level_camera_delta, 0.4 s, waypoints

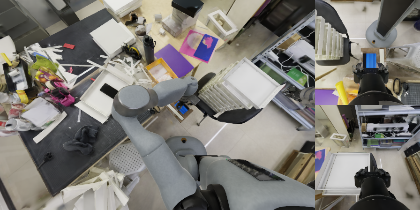R 787 651 243, 40 85 35, 67 0 -74, 24. L 189 837 203, 12 98 -13, -74 0 -67, 81. Camera 872, 0 97 25, 100 0 0

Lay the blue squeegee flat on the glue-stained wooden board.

R500500500500500500501 L499466500500500500501
